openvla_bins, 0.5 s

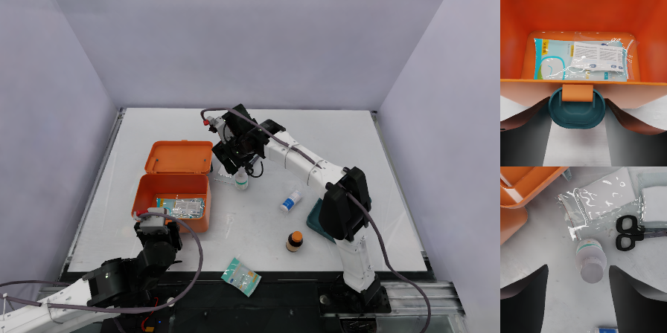R -52 -11 848, -45 16 88, 64 -63 44, 56. L -240 176 760, -2 -60 80, 100 -2 1, 49. Camera 839, 2 -56 -83

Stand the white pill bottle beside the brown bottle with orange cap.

131 127 131 127 132 130 165 128 128 128 128 128 128 15
